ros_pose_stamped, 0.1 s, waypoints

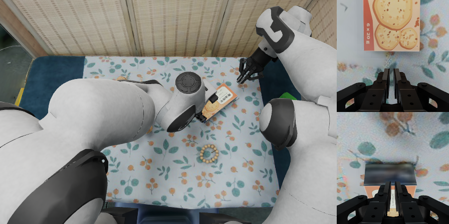R 655 -302 90, -37 42 -83, -76 -65 0, 7. L 472 -89 97, 15 -16 -98, -75 -66 0, 7. Camera 142 -1 868, 39 3 -92, 6 -100 -1
right_pose: {position: {x: 0.6547, y: -0.3019, z: 0.0905}, orientation: {x: -0.870, y: 0.398, z: 0.266, w: 0.120}}
right_gripper: {position: 0.0070}
left_pose: {position: {x: 0.4716, y: -0.0891, z: 0.0973}, orientation: {x: 0.906, y: -0.409, z: 0.101, w: 0.045}}
left_gripper: {position: 0.0069}

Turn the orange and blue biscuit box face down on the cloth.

right_pose: {position: {x: 0.6516, y: -0.2955, z: 0.0659}, orientation: {x: -0.870, y: 0.397, z: 0.266, w: 0.120}}
right_gripper: {position: 0.0066}
left_pose: {position: {x: 0.4736, y: -0.0907, z: 0.0698}, orientation: {x: 0.905, y: -0.411, z: 0.102, w: 0.045}}
left_gripper: {position: 0.0072}
